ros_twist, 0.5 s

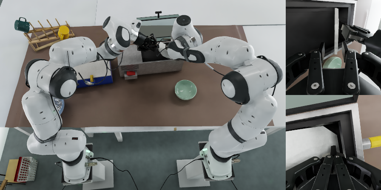R 592 -192 111, 22 -2 -98, -7 -100 0, 0. L 566 -65 192, 6 -75 -66, 7 -66 75, 36. Camera -230 27 1163, 44 -1 -90, -2 -100 0

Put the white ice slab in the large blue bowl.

right_twist: {linear: {x: 0.000, y: 0.000, z: 0.000}, angular: {x: 0.00, y: 0.00, z: 0.00}}
right_gripper: {position: 0.000}
left_twist: {linear: {x: 0.001, y: -0.020, z: -0.017}, angular: {x: 0.00, y: 0.00, z: 0.00}}
left_gripper: {position: 0.036}
